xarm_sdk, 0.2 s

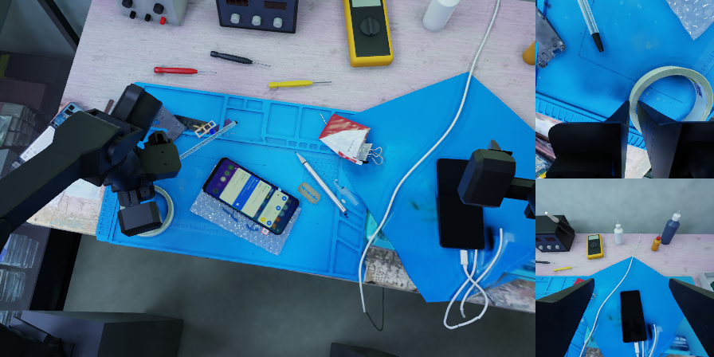R 352 -310 289, 78 1 -63, 1 -100 -1, 86. L 302 224 23, 1 0 -100, -91 -42 -1, 7. Camera 121 -26 848, 27 4 -96, 15 -99 0
right.set_servo_cartesian([352.4, -309.8, 289.5, -179.1, -51.3, -0.3])
right.set_gripper_position(850)
left.set_servo_cartesian([301.6, 224.3, 23.1, -179.4, -0.3, -65.2])
left.set_gripper_position(64)

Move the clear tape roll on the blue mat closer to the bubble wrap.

left.set_servo_cartesian([301.6, 224.3, 22.9, -179.4, -0.3, -65.1])
left.set_gripper_position(297)
